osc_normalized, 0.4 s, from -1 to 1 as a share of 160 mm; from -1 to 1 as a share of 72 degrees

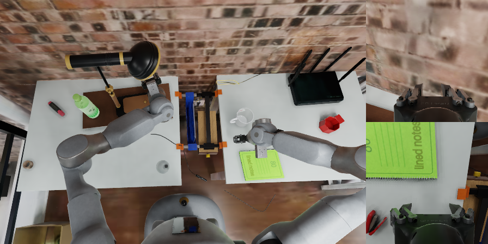R 418 -308 48, 16 2 -99, -3 100 2, 83. L 758 159 165, 86 26 -44, 32 -95 6, 41. Camera 168 5 1148, 31 -1 -95, -4 -100 0

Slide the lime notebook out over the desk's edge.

[-0.117, -0.261, 0.031, -0.003, -0.025, 0.003, -0.65, 0.000, 0.000, 0.000, 0.000, 0.000, 0.000, 0.18]
